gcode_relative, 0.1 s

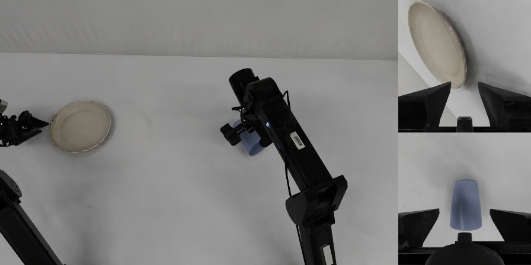R 459 -127 105, 22 -5 -97, 58 -79 17, 88. L 468 516 44, 47 -52 -71, -20 72 -66, 45. Camera 12 -10 881, 48 3 -88, 4 -100 -1

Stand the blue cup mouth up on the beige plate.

T2 G91 G1 X-0.2 Y-1.6 Z-3.7 A-0.1 B0.2 C0.0 S44.1
